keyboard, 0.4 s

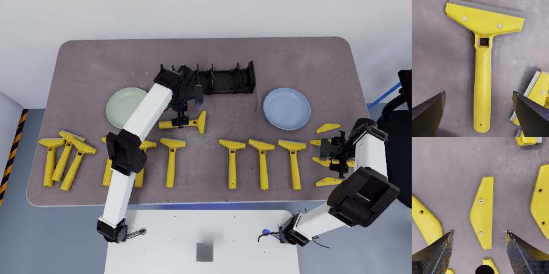R 478 908 248, 2 100 -1, 23 0 97, 53. L -92 868 418, 4 100 3, 10 3 -99, 69. Camera 964, 0 94 35, 100 0 0

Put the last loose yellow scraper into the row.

R> d1 L> f1
